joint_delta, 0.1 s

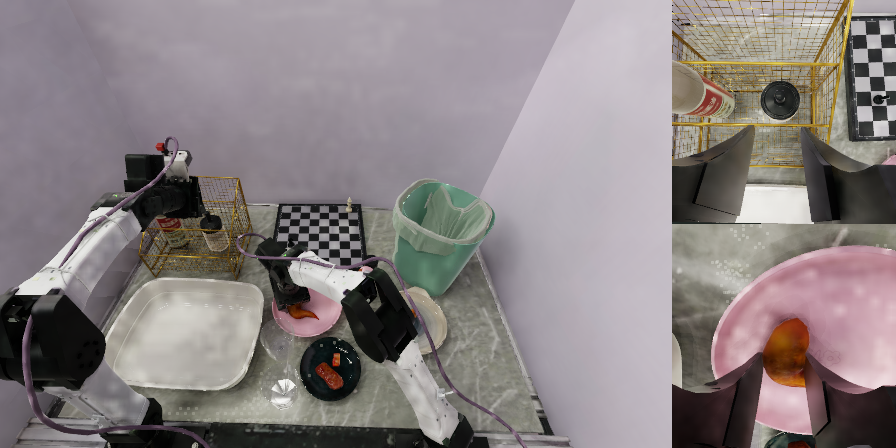R joints 48 134 110 -50 9 25, 335 53 23, 30 10 -95, 38 -92 2, 38. L joints 2 96 91 -30 1 1, 481 320 256, 83 0 -56, 0 -100 0, 43. Camera -99 -64 803, 70 0 -71, 3 -100 2

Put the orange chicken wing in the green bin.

R498506497511496489462 L500500500500500500501
